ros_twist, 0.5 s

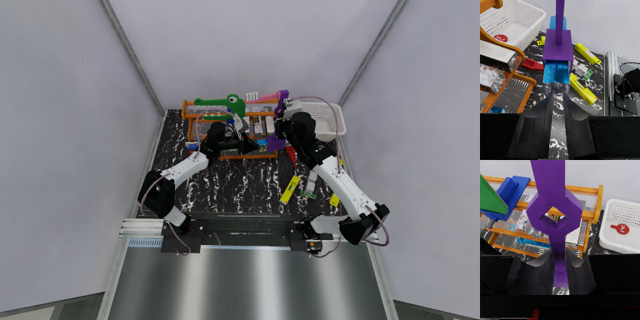R 366 -119 361, 91 31 -29, 31 -95 -3, 16. L 321 -35 266, 24 -96 -13, -93 -27 24, 15. Camera -152 17 975, 49 2 -87, 3 -100 -1

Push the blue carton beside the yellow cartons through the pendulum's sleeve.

right_twist: {linear: {x: 0.000, y: 0.002, z: -0.001}, angular: {x: 0.00, y: 0.00, z: 0.00}}
right_gripper: {position: 0.000}
left_twist: {linear: {x: 0.002, y: 0.004, z: -0.001}, angular: {x: 0.01, y: 0.00, z: 0.02}}
left_gripper: {position: 0.014}
